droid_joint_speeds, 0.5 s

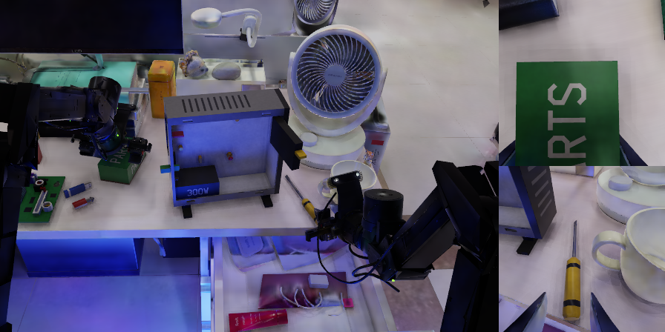R joints 11 107 35 48 -15 -6, 422 -169 52, 80 43 -42, 47 -88 0, 33. L joints -1 130 99 -30 0 4, 544 290 32, 47 -3 -88, -8 -100 0, 67. Camera -246 -40 699, 77 4 -64, 9 -99 5

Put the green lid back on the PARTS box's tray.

[0.00, 0.00, 0.00, 0.00, 0.00, 0.00, 0.61, 0.00, 0.00, 0.00, 0.01, 0.00, -0.01, 0.06]
